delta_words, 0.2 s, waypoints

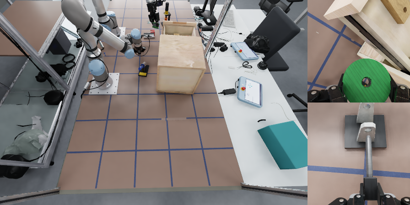R -131 927 1090, 0 93 38, 99 -4 10, 21. L 30 690 1159, 26 88 -41, 49 -48 -73, 60. Camera 996, 1 88 48, 100 -2 0

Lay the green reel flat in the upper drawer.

R left 1 down 1 near 1 tipaway 0 close 20 L right 90 up 30 near 30 tipaway 20 cw 19 tipright 8 close 40
